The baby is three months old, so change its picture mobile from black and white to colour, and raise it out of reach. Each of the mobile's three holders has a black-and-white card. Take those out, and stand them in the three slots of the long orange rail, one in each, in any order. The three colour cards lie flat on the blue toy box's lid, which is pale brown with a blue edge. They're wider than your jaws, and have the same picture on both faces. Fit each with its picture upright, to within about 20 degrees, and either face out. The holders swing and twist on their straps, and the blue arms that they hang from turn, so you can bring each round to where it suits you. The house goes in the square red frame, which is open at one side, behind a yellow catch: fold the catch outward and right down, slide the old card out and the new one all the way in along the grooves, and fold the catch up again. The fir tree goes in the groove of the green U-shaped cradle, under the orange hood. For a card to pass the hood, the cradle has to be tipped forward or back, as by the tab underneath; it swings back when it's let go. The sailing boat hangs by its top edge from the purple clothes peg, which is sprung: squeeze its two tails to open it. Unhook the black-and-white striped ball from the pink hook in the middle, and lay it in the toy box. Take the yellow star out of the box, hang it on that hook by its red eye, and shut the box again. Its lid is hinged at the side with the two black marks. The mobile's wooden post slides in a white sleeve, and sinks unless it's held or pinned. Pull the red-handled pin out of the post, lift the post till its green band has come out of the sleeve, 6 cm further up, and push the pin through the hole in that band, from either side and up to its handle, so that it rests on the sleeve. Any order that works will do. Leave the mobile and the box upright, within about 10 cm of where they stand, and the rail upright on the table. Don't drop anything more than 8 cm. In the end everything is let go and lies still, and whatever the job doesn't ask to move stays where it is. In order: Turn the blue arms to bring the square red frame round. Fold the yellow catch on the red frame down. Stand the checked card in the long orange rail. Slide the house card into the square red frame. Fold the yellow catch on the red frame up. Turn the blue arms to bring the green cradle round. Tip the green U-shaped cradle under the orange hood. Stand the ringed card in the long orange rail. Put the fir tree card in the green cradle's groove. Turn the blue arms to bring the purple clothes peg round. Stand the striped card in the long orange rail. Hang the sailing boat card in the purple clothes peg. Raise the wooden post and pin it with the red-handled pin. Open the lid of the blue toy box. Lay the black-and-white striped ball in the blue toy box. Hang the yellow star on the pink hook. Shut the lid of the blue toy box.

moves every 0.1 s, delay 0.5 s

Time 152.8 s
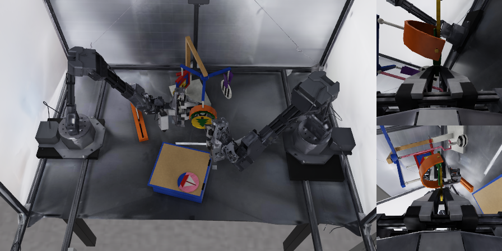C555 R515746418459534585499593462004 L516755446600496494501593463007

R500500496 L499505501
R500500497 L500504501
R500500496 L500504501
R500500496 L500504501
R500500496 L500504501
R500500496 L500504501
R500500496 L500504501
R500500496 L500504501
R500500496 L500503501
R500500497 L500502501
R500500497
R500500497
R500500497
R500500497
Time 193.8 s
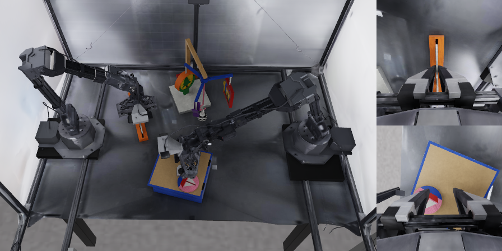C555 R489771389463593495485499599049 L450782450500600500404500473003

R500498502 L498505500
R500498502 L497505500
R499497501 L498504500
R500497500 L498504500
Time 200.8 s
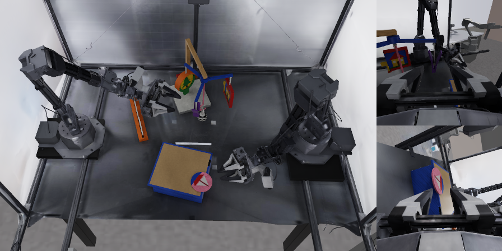C555 R527776386407514467480403514035 L491738438595500469469500405054

R505512500502499497500
R505512500502499497500
R505511501502500497500
R505511501502500497500
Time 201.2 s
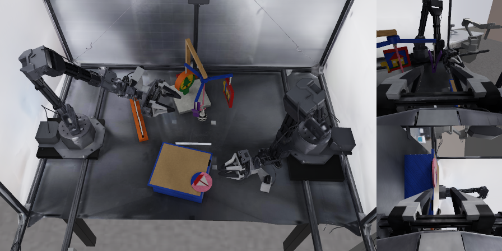C555 R527776389404506471494400499035 L491738438595500469469500405054

R505511500502499497500
R505511499502499497500
R505511500502499497500
R505511500502499497500
R505511500502499497500
R505511500502499497500
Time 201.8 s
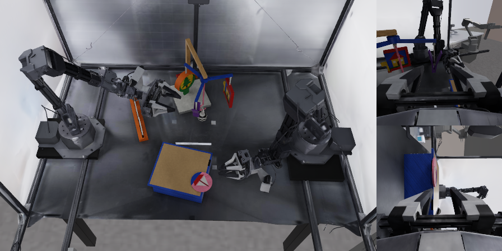C555 R527776389404506471494400499035 L491738438595500469469500405054

R497515494503497496500 L512499499
R489519489503494495500 L524498497500499500500
R484518489503495496500 L530497495
R484515492503497497500 L527497492
R491512494502498497500 L519497494
R492511495502498497500 L515497496
R491512496502499497500 L513498495
R491512497 L512498494
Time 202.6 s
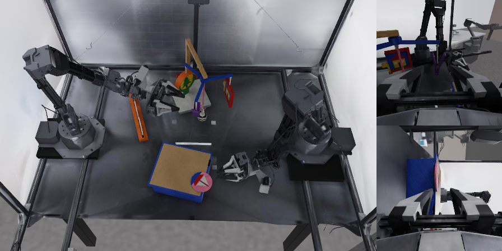C555 R524778386406508467492400497035 L497738438595500470470500405054

R495512498 L508498495
R499511499 L507498495
R501511500 L507498495
R502511499 L509497495
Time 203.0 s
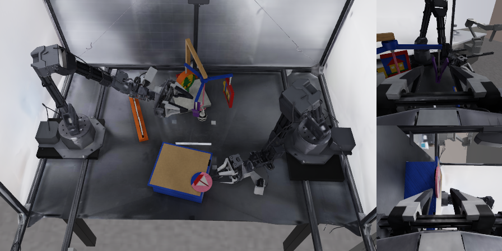C555 R519779384407509465492400496035 L503737437595500470470500405054

R502511500 L509497495
R502511500 L508497495
R502511500 L505497495
R502511500 L502497496
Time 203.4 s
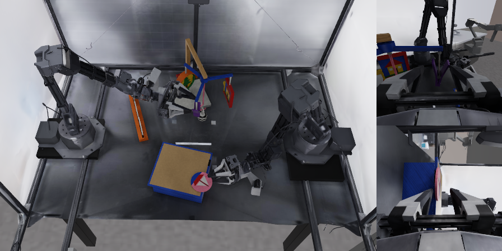C555 R518779383407509465492400496035 L506738436595500470470499405054

R502510500 L501497497
R502510499 L500497497
R502510499 L500498497
R502510499 L500497497
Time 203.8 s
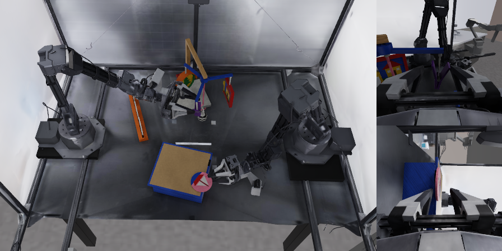C555 R518779383407509465491400496035 L508738436595500470470499405054

R502510500 L500498497
R502510500 L500498497
R501507500 L500498497
R501506499 L500498497
R502507499 L500498497
R502507500 L500497497
R502507500 L500498497
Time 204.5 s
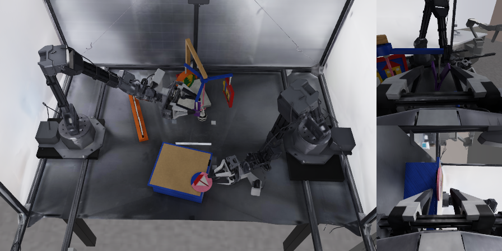C555 R518780383407510465491401496035 L508738436595500470470499405054

R501506500 L500498499
R501506500
R501506500 L500497500
R501506500
R501506500 L500498500
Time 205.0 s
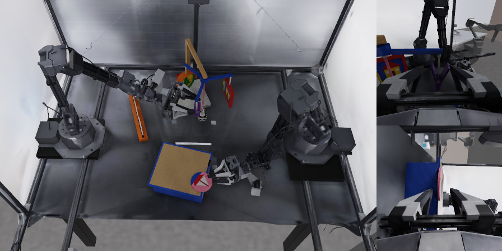C555 R518780383407510465491401496035 L508738435595500470470500405054

R501504500
R501504500
R501504500
R501504500
R501504500
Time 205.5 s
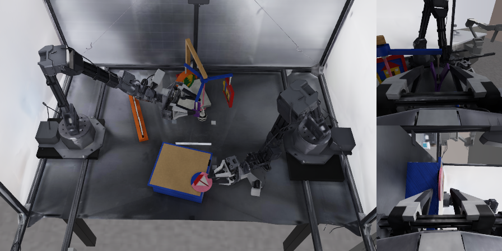C555 R518781383407511465490401495035 L509738435595500470470500405054

R501504500 L500498500
R501502500
hold
R501501500500500500465 L500498500500500500460
R500501500500500500465 L500498500500500500460
R500501500500500500479 L500498501500499500460
L499498497500500500478
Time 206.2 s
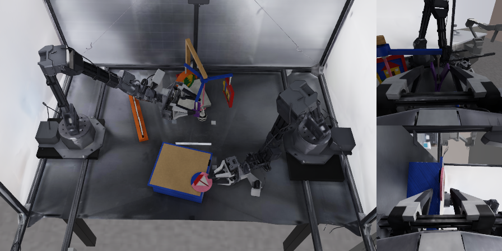C555 R518781383407511465490401495035 L509738435595500470470500405054

R501502500 L499498495500501500481
R501502500 L499498496500501500481
R501502500 L498498495500501499481
R501502500 L498498495
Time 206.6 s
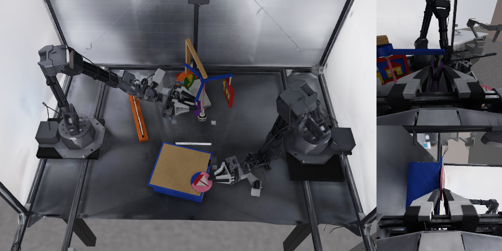C555 R518781383407511465490401495004 L509738436596500471471500404020

R501502500 L499498495
R501502500 L498498495
R501502500 L498499495
R501502500 L498498495
R501502500 L498499495
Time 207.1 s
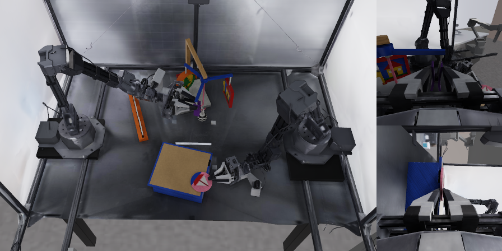C555 R518781383407511465491401495004 L509738436596501472472500404020

R501502500 L498498495
R501502500 L498498495
R501502500 L498498495
R501502500 L498499495
L498499495
R501502500 L498498496
R501502500 L498498495
R505489504499501499497 L499499498
R510476507498503498497 L500500500
R510470518490511494497
R509473526483519489497
R508480531477523487497
R507484533474525487497
R507487534473525489497
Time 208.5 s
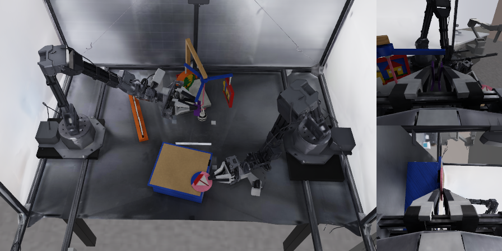C555 R519778385406512467489401496004 L509737436596500471471500404020

R507487532472525490497
R508488531471524491497
R508489529470523491497
R508488527469523493497
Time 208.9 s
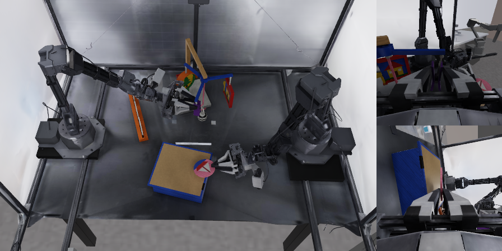C555 R521771395403520488478405523004 L509737436596500471471500404020

R508488527468523494497
R507486527467524496497
R506484527467524498497
R506484526467523499497
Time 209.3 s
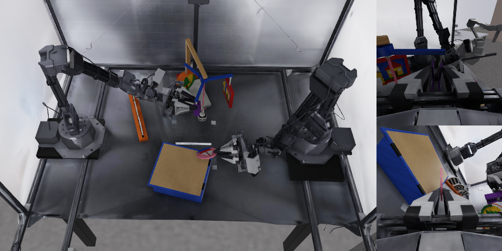C555 R523768405405529507479420556004 L509738436596500471471500404020

R505485525467523500497
R505483525467523501497
R505483524467522502497
R502486515478514503497
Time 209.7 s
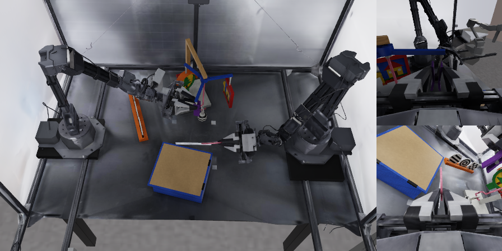C555 R528764416412543521497452587004 L509738436596500471471500404020

R499491506489507502497
R496494498496501502497
R496495497
R495494497
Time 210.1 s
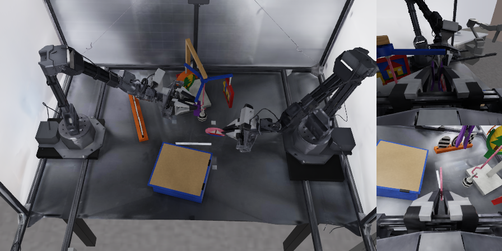C555 R531760425419553526523488597004 L509738436596500471471500404020

R496495498
R496495498
R496495498
R496496498
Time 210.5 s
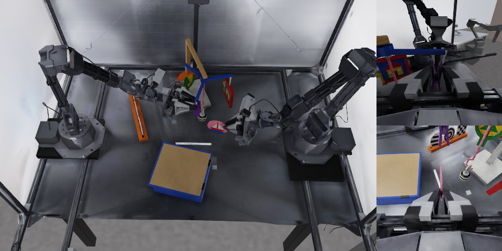C555 R532759427420554526529498596004 L509738436596500471471500404020

R496495498
R496495498
R496495498
R496495498
R496496498
R496496498
R497497499
R498498499
R498498499
R498499500
R498498499
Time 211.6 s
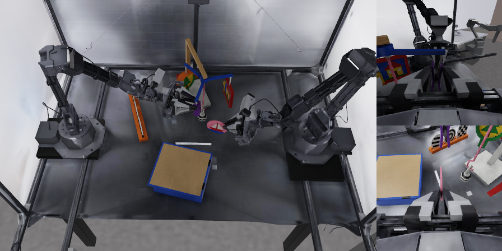C555 R531758427419554525529498596004 L509738436596500471471500404020

R498499499
R498498499
R498498500
R498498499
R498499499
R498498499
R498499499
R494497505501501499497
R490496509502501497497
R490497510502501497497
R490497509
R490497506
R490498505500500499497
R493498504
R493498503
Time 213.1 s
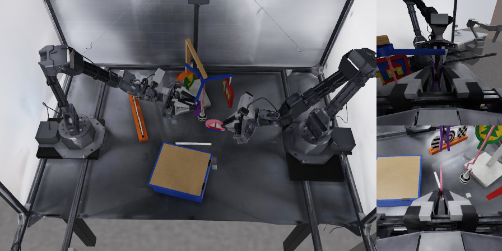C555 R529757429421555526529496596004 L509738436596500471471500404020

R492498502
R491498502
R493498502
R496499500
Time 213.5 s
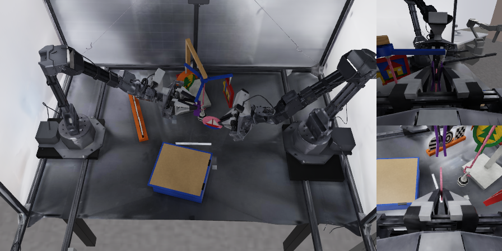C555 R527756431421556527530496595004 L509738436596500471471500404020

R497499500
R497500500
R497499500
R498499500
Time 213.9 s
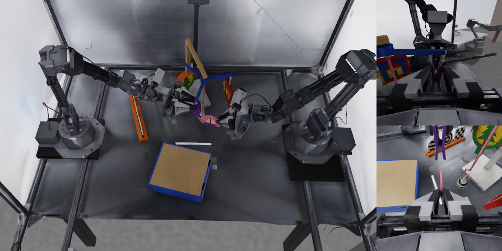C555 R525756432422556527530496595004 L509738436596500471471500404020

R498498500
R498498500
R498498500
R498499500
R498499500
R498499501
R498499501
R494498502500499501497
R489497503500499503497
R486496505499499503497
R485496505
R485496504
R485496504
R486497504
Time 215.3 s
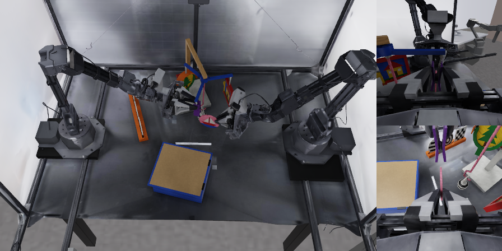C555 R523756432421555526529496596004 L509738436596500471471500404020

R488497504
R490497503
R491497503
R491497503
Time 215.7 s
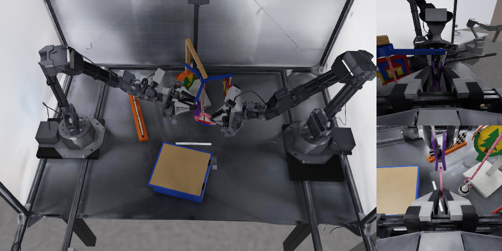C555 R518754434420554526529498596004 L509738436596500471471500404020

R490497503
R492497503
R495498501
R498498501
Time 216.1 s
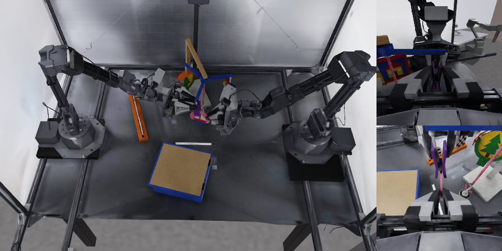C555 R515754435420554526529497596004 L509738436596500471471500404020

R499499500
R498498500
R498498500
hold
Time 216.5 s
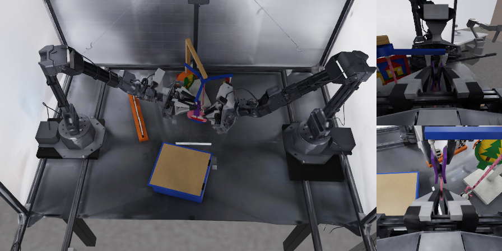C555 R513753436420554526529497596004 L509738436596500471471500404020

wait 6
L500501500500500501537
R501501499 L500500500500500500537
L500501501500500500529
L500500505500499500509
L500501506
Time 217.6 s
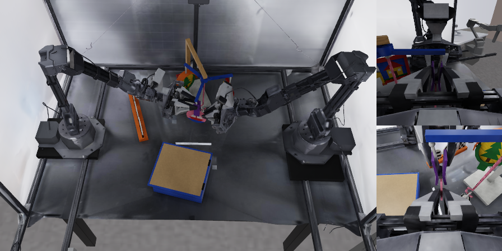C555 R512753436420554526529498596004 L509738436596500471471500404020

L500501506
L485501511
L469502515
R500500500500500501537 L457507523500496501479
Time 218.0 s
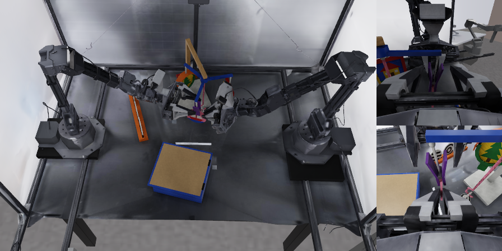C555 R512753435420554525529498596004 L509737434595499469469500405055

R500501500500499501537 L452512527499495500479
R501501500500499500527 L451524536498491501488
R502502500500500499507 L451534544498486501500
R514495496 L455539552498481501500
R525486492 L459542555497478502500
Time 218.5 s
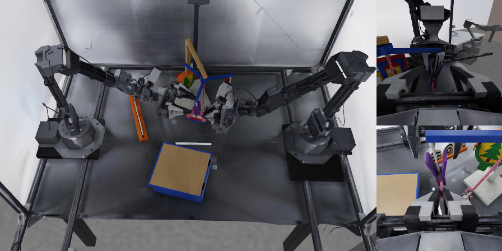C555 R512753436419553526529498596013 L501737437595499469469501405046

R531472494499496504500 L470544561496477504500
R530464498498492509500 L478543564497477505500
R525457510495489515500 L488542567499478505500
R519453521494488520500 L495540568500480504500
